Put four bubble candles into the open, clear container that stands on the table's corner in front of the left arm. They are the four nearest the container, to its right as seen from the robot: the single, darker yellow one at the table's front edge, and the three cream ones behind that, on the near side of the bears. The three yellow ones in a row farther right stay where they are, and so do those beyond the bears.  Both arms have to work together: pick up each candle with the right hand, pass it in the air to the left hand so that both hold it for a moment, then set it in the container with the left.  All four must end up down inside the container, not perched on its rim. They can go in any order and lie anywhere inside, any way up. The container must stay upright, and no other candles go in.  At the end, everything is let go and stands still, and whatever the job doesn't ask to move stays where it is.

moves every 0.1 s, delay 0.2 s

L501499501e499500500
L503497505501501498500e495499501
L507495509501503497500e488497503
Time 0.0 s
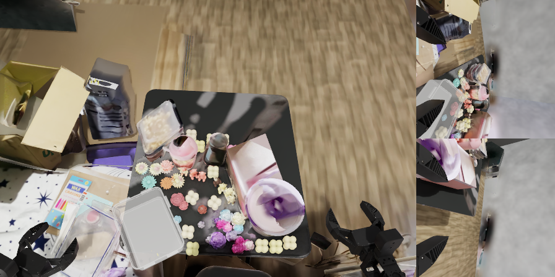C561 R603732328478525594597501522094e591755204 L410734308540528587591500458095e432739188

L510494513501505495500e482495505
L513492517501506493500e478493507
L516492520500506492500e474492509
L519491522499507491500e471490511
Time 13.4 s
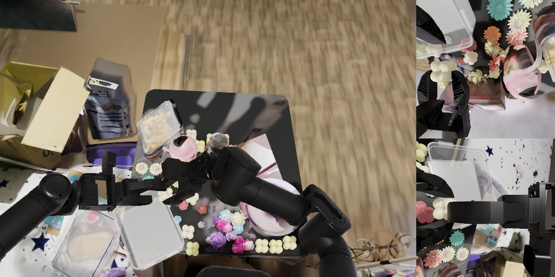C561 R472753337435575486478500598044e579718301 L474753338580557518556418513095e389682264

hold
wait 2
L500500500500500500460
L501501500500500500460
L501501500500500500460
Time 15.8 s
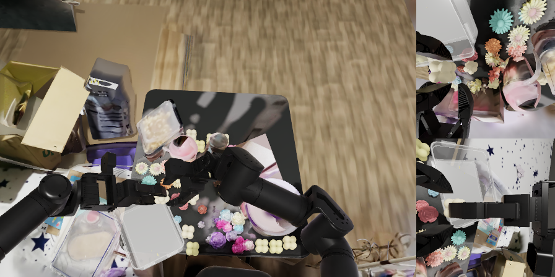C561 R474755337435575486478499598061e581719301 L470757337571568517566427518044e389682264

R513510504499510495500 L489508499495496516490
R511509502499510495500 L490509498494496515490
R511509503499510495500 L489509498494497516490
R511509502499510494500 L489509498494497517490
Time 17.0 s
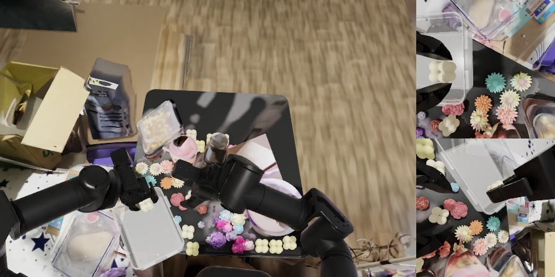C561 R487766342450586506517503598061e581721300 L456769334506600502590493543044e398670278

R506507501499507496500 L494508500499500504490
R509504507500507496500 L494508501e496514499
R510507506500507496500 L495508500e494518497
R509508505499506497500 L497508500
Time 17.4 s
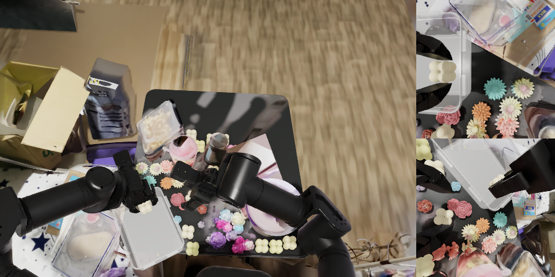C561 R489768341455589510527503596061e579719301 L454773333501600500590499544044e399672280

R507505504499504498500 L498504501
R506504502500504498500 L497504501
R506505503500504497500e500494503 L497505501e497511498
R506505503499504497500 L497506501e496513497
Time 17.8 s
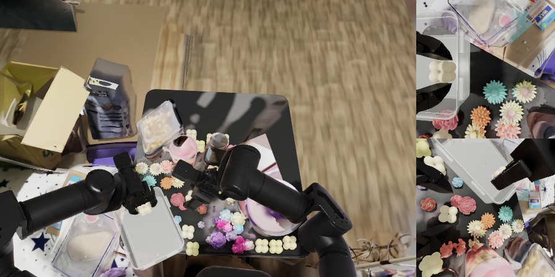C561 R491770342459590513534502594061e579717302 L453776333501600500590499544044e398676280

R505505503500504497500 L498506501
R503505501499504498500 L498504501
R504505501499504498500 L498504501
R504504501500503498500 L498504502
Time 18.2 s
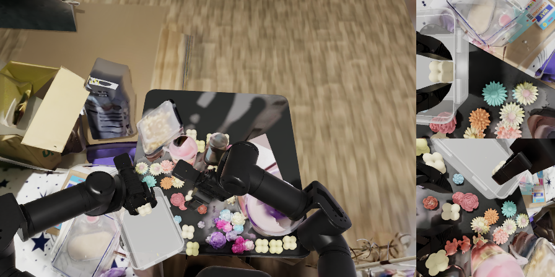C561 R493772343463592515539501592061e578716302 L453778333501600500590499544044e397680279

R503504501500502499500 L498504502e498509498
R503505500499502499500e503492503 L498504502e498511498
R503506500499503498500e504490504 L498505501
R508506505500504497500 L498504501
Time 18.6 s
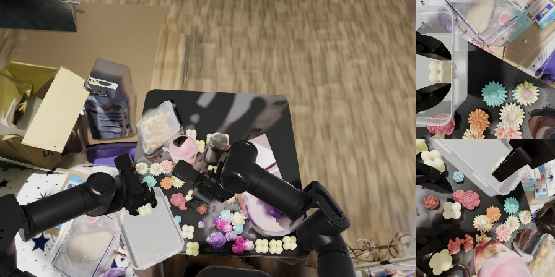C561 R493773343465592516542501591061e578716302 L453779333501600500590499544044e397681280

R506506502 L498504501
R503506500 L498504502
R502506501e507487504 L498505502
R503505501e507487504 L498503501e499507498
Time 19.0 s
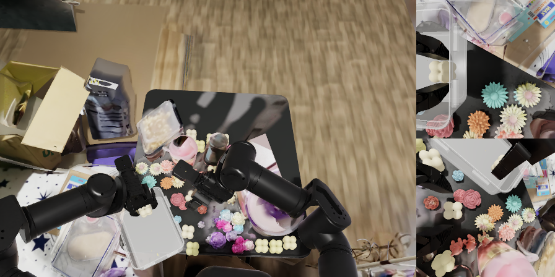C561 R494775343467593516545501589061e578713303 L453781333501600500590499544044e396683279

R507503504 L497502501e498507497
R504502501 L498500501
R503501501 L498500501
R503501501 L498500501
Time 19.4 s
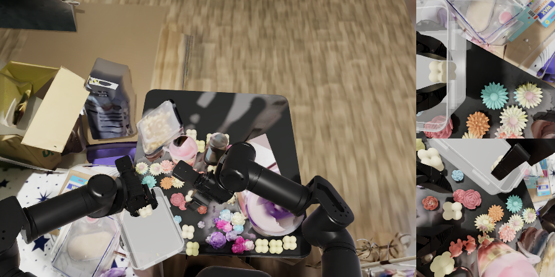C561 R494776343467593516545501589061e580711304 L453782333501600500590499544044e396685279

R503501501 L498500501
R503501501 L498500501
R502501501
hold
hold
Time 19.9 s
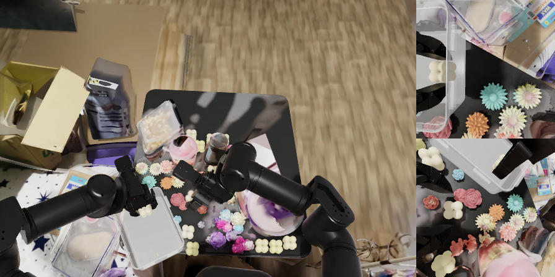C561 R494776343467593516546501589061e580711304 L453782333501600500590499544044e396685279

hold
R498504502501499500500
R497508503
R496508502
R496506501e502487504
R496505500e503485505
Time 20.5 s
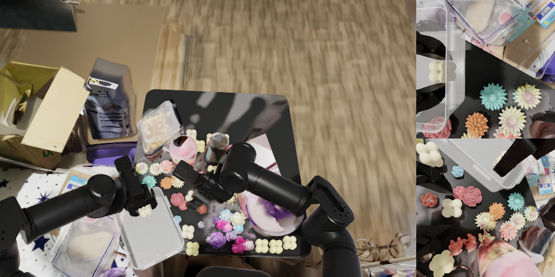C561 R494778345467593517545500589061e580710304 L453782333500600500590499544044e396685279

R501505504
R499506501
R497505500
R496504499e500493502
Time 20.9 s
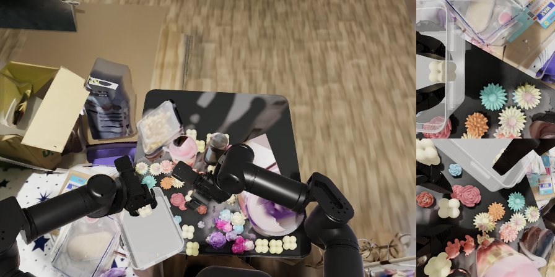C561 R493780345467593517545500589061e580707305 L453782333500600500590499544044e396685279

R497503498e501492502
hold
hold
hold
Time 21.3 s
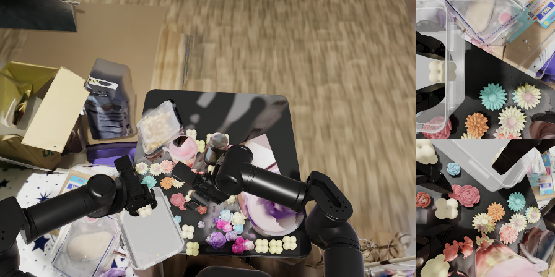C561 R493781345467593517545500589061e579705306 L453782333500600500590499544044e396685279

hold
R499500500500500501466 L500500500500500500522
R500500500500500501466 L500500500500500500522
R500500499500500500474 L501500500500500500518
